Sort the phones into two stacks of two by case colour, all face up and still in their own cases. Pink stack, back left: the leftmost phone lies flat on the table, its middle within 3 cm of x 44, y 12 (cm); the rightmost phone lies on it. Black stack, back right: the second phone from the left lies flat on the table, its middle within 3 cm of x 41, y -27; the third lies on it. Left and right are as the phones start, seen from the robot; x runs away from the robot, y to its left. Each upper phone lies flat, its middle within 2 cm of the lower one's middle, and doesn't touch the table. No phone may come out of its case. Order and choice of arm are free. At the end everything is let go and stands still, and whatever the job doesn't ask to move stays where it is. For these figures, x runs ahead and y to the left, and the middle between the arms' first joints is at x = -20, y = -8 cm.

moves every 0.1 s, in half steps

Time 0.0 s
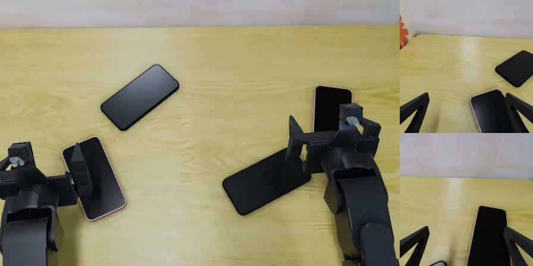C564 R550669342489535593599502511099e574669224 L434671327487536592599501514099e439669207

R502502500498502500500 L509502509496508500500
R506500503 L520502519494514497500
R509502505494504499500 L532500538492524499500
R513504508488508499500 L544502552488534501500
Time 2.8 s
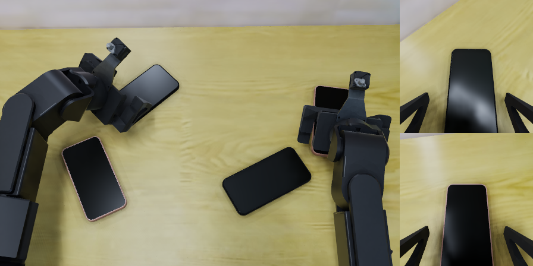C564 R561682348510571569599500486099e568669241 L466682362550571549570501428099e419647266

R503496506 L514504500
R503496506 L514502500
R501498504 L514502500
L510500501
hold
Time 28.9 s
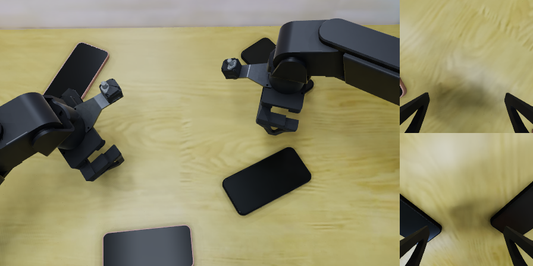C564 R533678349500600499521501598099e592599310 L457676332534590526559501419098e391627260

R497500459500472496500 L522508436498520504500
R497500459501470494500 L525506430498522504500
R499500460499474496500e502480502 L524508434496522503500
R499500460500474496500e501480504 L524510432495522505500
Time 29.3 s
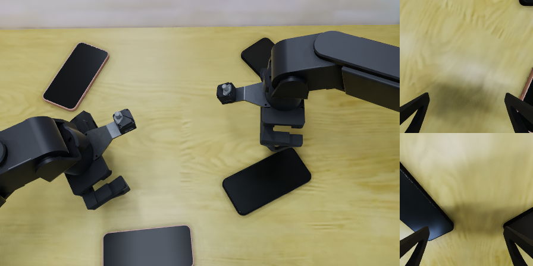C564 R532678342503600499504501600099e593597310 L462677320536591520548500412098e389627256

R501498458503470494500 L524508432497522506500e496510481
R499502458500474496500 L522508434498522504500e496510479
R497504455499474496500 L522510434498520502500
R498506453501470494500 L520506436500522504500
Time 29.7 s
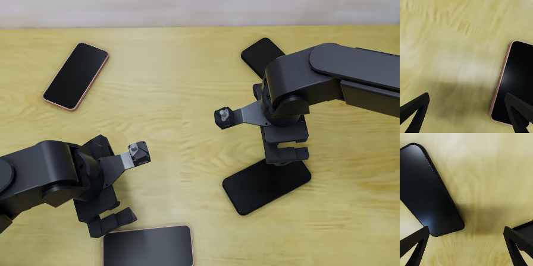C564 R531678334505600501486500599099e594596310 L467677309537592514535500406098e389629254

R499506458500474496500 L519506440500520504500
R497506457500474496500 L522514436497520506500
R501508462500476496500 L519512442499518506500
R501508460499478496500 L517512444500518504500
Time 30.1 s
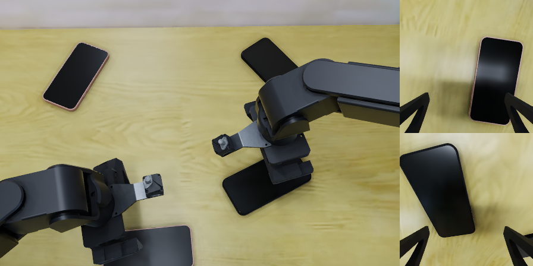C564 R530679328507600503470499596099e594596310 L472678298537592510523501403098e388630252

R502508468499482496500 L512512453498514504500
R501512472498484498500 L506514465498510504500
R501516476500486498500 L505514472498510504500
R501514476500488498500 L505516472498508502500
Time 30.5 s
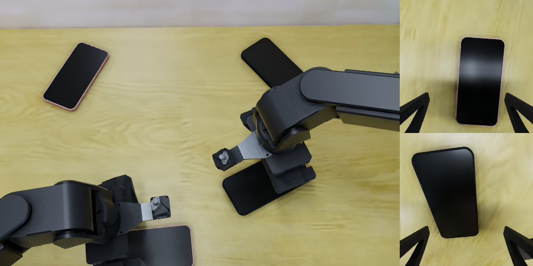C564 R530680325507600505462498593099e593596310 L473680293536593507517501401098e389631251

R501516474498490498500 L507514477500506502500
R503518474496490498500 L505514476498506502500e500496504
R503518474497490496500 L505512478498508502500e499494508
R501516476499492496500 L500512482500508504500
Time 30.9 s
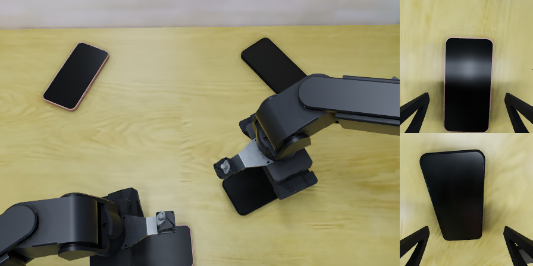C564 R530681323508600505458498591099e593597310 L475682288537593504513499401098e389631250

R499516476498492498500 L499506492501506504500
R499514478496492500500 L499504492
R500510484 L499502496
R501508488
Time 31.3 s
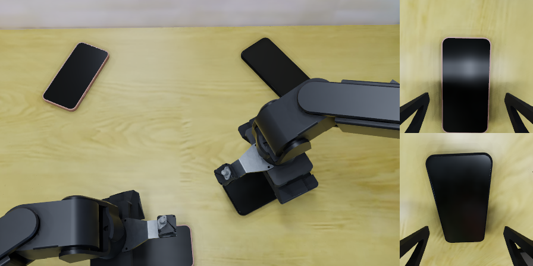C564 R530682322508600505456499590099e593597310 L475683288536593504512500401098e389631251

R501508488
R501508488
R499508490
R499506492
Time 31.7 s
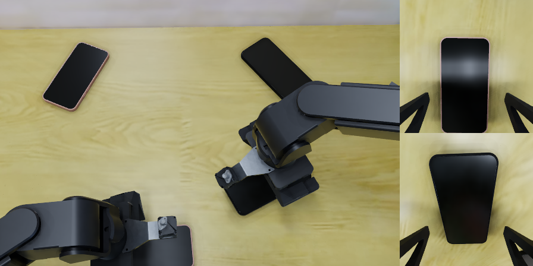C564 R531683321509600505455500589099e593598310 L475683287536593504511500401098e389631251

R499502496
hold
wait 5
R496510500 L504510500
R492518497 L508518503
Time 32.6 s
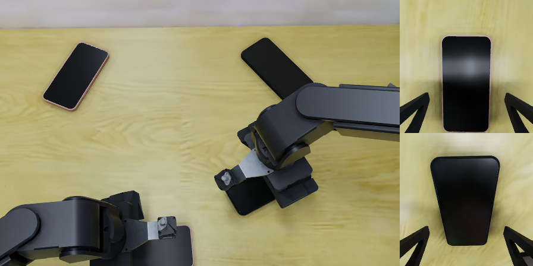C564 R530683320508600505454500589099e593598310 L475683288535594505511501401098e389631251

R493524495500498498500 L510522501
R496522498 L508524501
R500518504 L510524501
R503518506 L510524499
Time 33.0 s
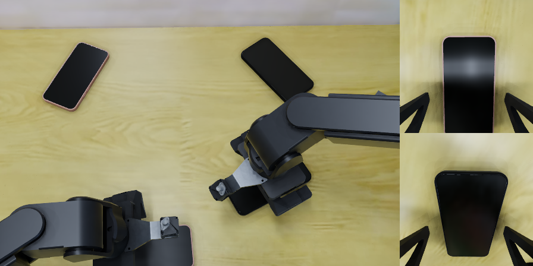C564 R528686318508600505451500587099e590601310 L476685289535594506511502401098e390632252

R503520506500502498500 L510526497
R503518506 L510524497
R503512508 L506518497
R505508509 L504514497
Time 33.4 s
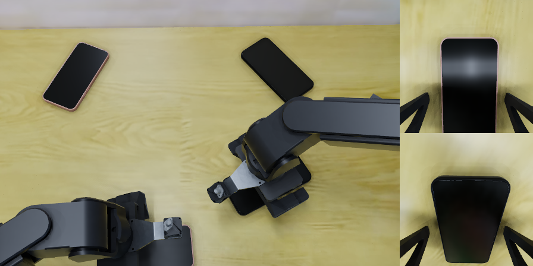C564 R527688318508600505451500587099e589602310 L476687289535594505510502401098e391633252

R507506509 L504512497
R507506507 L504512497
R505504505 L504510497
R504502502 L504510497
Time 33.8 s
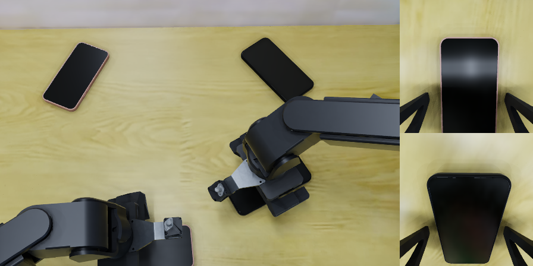C564 R528689319509600505452500588099e589602310 L477688289535594505511501401098e391633252

L502508496
L500506498
hold
hold
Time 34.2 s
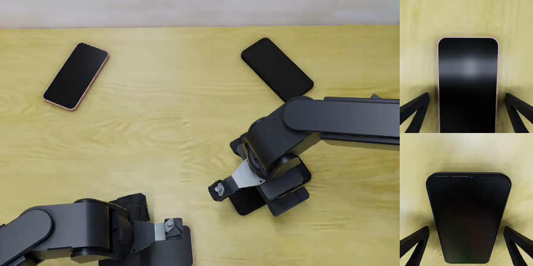C564 R528689319509600505452500588099e589602310 L477689288535594504511500401098e391634252

hold
hold
R502500500500500500460 L500500500500500500460
R502500500500500500460 L500500500500500500460
R500500500500500500460 L500500500500500500460
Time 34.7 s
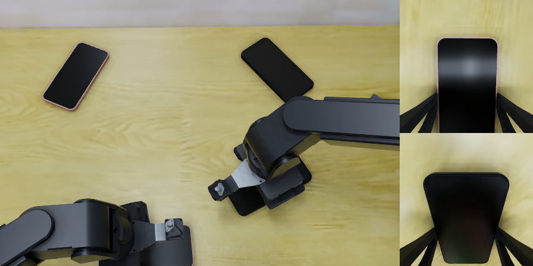C564 R528689319509599505452500588073e589602310 L477689288535594504511500401073e391634252

R500498500500500500460 L500500500500500500460
R500500500500500500460 L500500500500500500460
R500500500500500502460 L500500500500500500460
R500482500 L500482500
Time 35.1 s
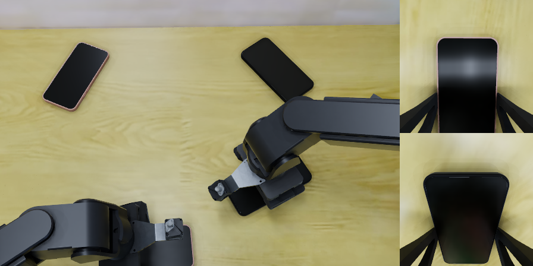C564 R528689319509599505452500588073e590602310 L477689288535594504511500401073e391634252

R498464500 L500466500
R500452518502510500490 L491454521502494500490
R499444540504520502490 L486446545504490497490
R499450558506528503490 L475448571506482497490
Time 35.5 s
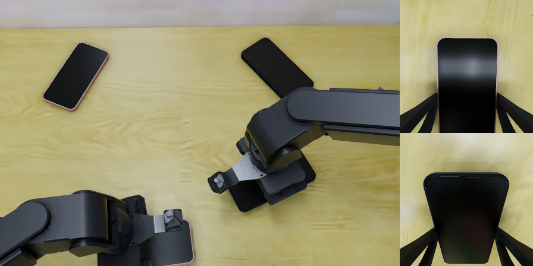C564 R528684320510600502459503591073e590600311 L476684291535594503515497401073e391632253

R504460565506532503490 L464460582506476501490
R507472559506526503490 L463476568504480502490
R507474559506526503490 L463480570504478500490
R505472561504530502490 L460478576504476499490
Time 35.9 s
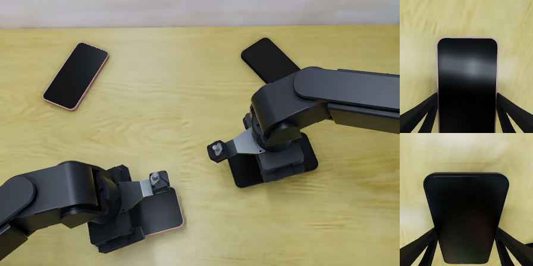C564 R530682328510600500477502597073e591598311 L471681302534594508529498404073e390630255

R503472559506528503490 L463478572504478500490
R501472561506528503490 L463478574504478500490
R497474558504528502490e487472510 L465480574504476499490
R499476558506526501490e484470512 L465480570504478500490
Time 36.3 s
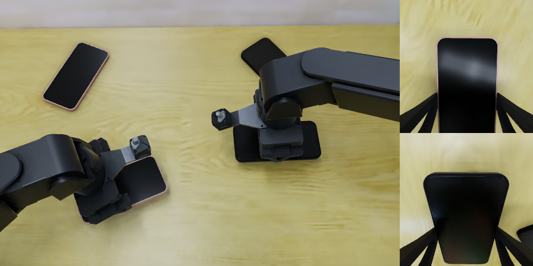C564 R532680337510599499497501600073e591596311 L464680314530594514543499410073e390628257

R499476560506524499490 L471478571504480499490e501478524
R496482552502526502490 L474476577504478497490e505480529
R498484548502524502490 L469480569504480500490
R498482552504526502490 L472488565500480500490
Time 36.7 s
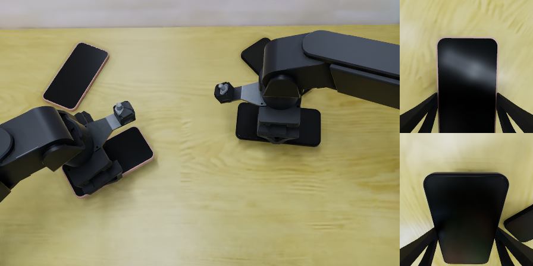C564 R533680344511599498514501599073e588595313 L458679325528594518555500416073e390625261

R493480556504528502490 L473486571500478498490
R492480551504524502490e476480511 L473478573504480497490
R492482551504524502490e474480513 L469476575504478497490
R499478558504526500490 L465482574504476499490
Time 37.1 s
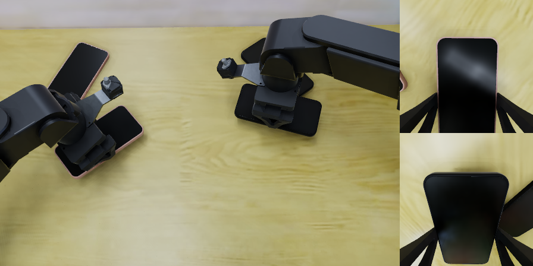C564 R533680352510599496531501595073e585594314 L453680336525594521566500425073e393625265

R499482554504524500490 L473480571504478499490
R499484554504526500490 L471478573504478499490
R495482556504530502490 L468480579504476499490
R492482551503526504490 L469482571504480499490
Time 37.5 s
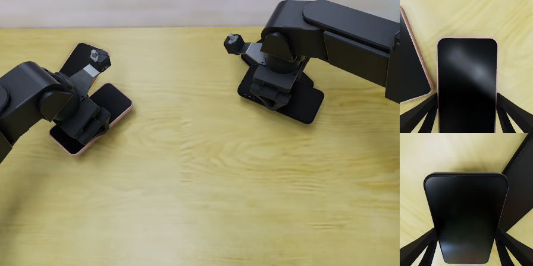C564 R535679360510599495547499588073e580594315 L448680348522594525576500435073e397624270

R492486549503526504490 L467482572504480499490
R496490552504530502490e462492511 L462484576504476499490
R494490548502526502490e460490511 L467482572504478499490
R500494548502522498490 L467484572504478499490
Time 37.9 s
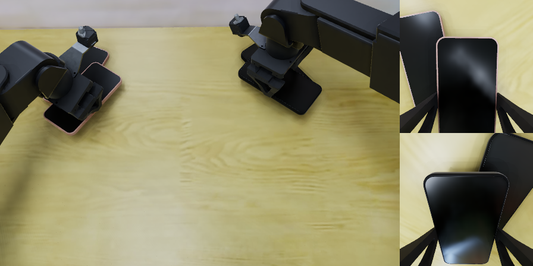C564 R535680367509599493562500578073e574595317 L443681359518594528584500445073e401622276

R499490554504526502490 L465488572504476499490
R502492551504526502490 L467488569504478499490
R499500542502524502490 L473492557504482500490
R496506536502520502490 L476494547504486500490
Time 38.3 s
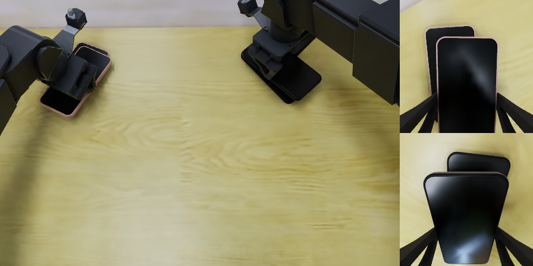C564 R537681376509599494574498568073e567596318 L438683369514594530590501456073e406620282

R493510527502518502490 L481496540502488498490
R493506521501514504490 L484494534502490498490
R496502520501512504490 L486490531504492500490
R494502513501508504490 L491490521
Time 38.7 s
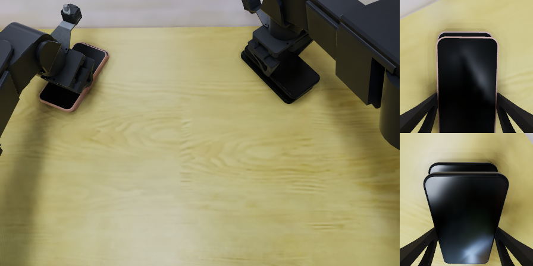C564 R538683379509599494579497562073e560599318 L436685373513594531592500461073e410619285

R491506507 L496492516
R488508503 L498494514
R488508503 L499496512
R487506504 L499498510
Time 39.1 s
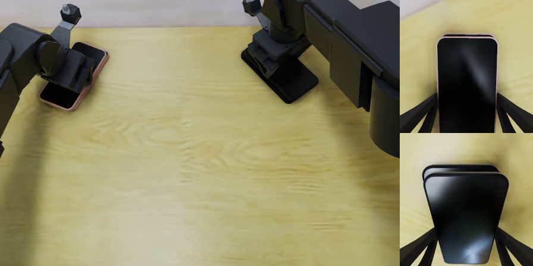C564 R538686379508599493579498561073e558600318 L435686374513594532592500461073e411619285

R487500504e478498501 L501498508
R489496505 L499498506
R496494503 L499496506
R492492503 L499496506
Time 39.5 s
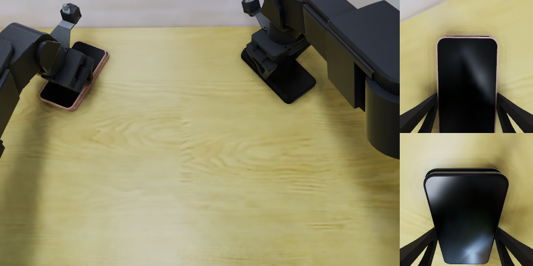C564 R537687379506600493580499560073e556600318 L435686374513594532592500461073e411619286

R492494503 L499496506
R492494503 L499498506
R492496501 L499496506
R494498499 L499496506
R494498499 L500496504
R496498500
R496498500
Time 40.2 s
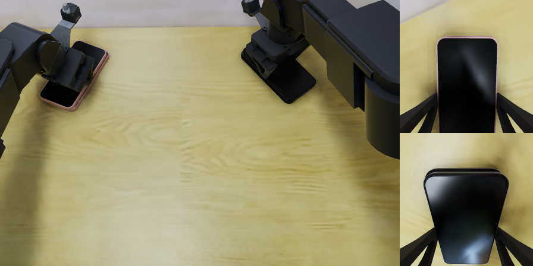C564 R537686379506600493580499561073e556600318 L435686374513594533592501461073e411619286

R496498500
R496498500
R496498500
hold
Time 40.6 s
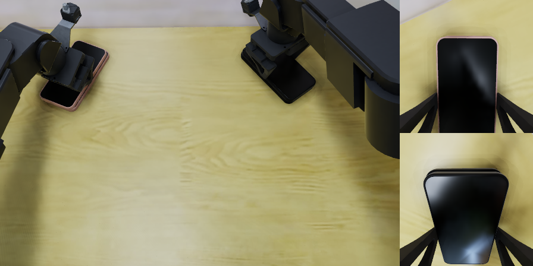C564 R537686379507600493580499560073e556600318 L435686374513594533592501461073e411619286

hold
hold
hold
hold
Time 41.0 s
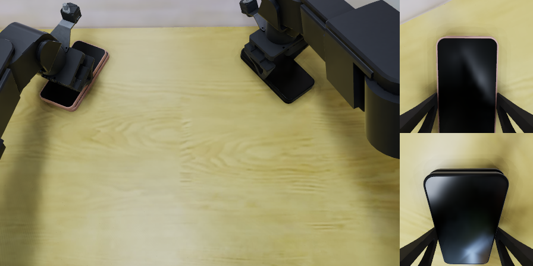C564 R536686379507600493579499561073e556600318 L435686374513594533592501461073e411619286

R504498502
R506498503
R504498502500500500527 L500498502500500500527
R504498502500500500527 L500498502500500498527
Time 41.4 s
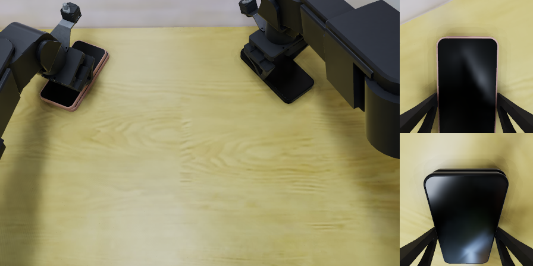C564 R536686379506600493579499561084e555600318 L435686375513594533592501462083e411619286

R505498505500502500525 L500498500500500498525
R504500502500502500506 L500500498498500500507
R504502500
hold
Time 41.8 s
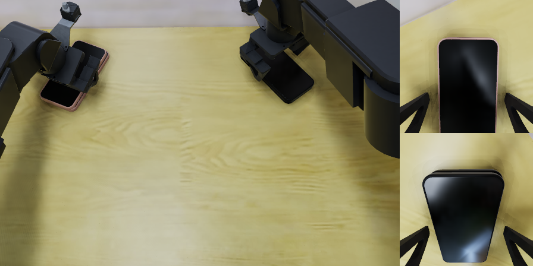C564 R536686379506600494579499561099e556599318 L435686375513594533592501462098e411619286

hold
R502478498 L500476500
R502454498 L500452500
R500442486500504502500 L501442494
R503448474502514502500 L492444485506502497500
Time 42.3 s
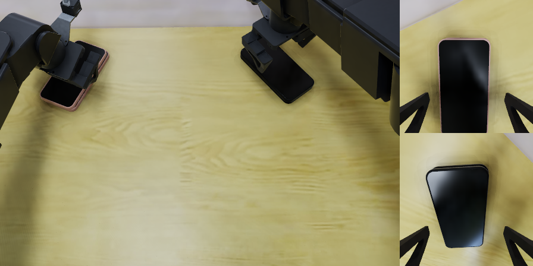C564 R538678379508600495583497556099e564594318 L436680374512594531592501461098e409618284

R497460445498518504500 L478450463504500497500
R488462430497520506500 L479456445
R484462436499516506500 L485466442
R485464442499512506500 L490466450504504499500
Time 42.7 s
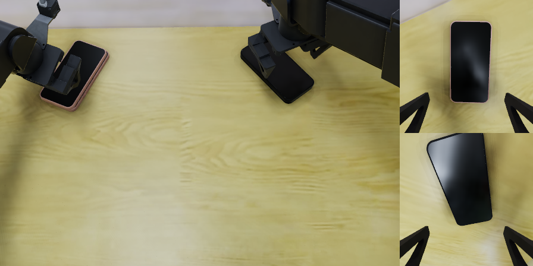C564 R539672369506600494592497540099e578590316 L430672365512594532593501463098e399619276

R486478464498506504500 L501476474504504499500
R490490483e508486499 L505488489
R494494497 L505498495
R502494500 L505500495
